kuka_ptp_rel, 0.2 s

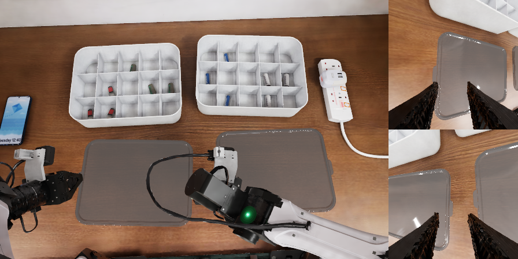R joints 59 79 41 -23 18 62, 208 -2 82, 51 26 -82, -4 -95 -32, 44. L joints 45 78 42 -50 36 40, 219 332 85, 46 -37 -81, -3 -91 41, 48. Camera 66 24 793, 36 0 -93, -4 -100 -1

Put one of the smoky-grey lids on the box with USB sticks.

R: PTP_REL {A1 0.75, A2 2.05, A3 -1.42, A4 3.73, A5 0.73, A6 0.66}
R: GRIP(43.8)
L: PTP_REL {A1 0.19, A2 1.24, A3 -1.74, A4 3.15, A5 0.24, A6 0.10}
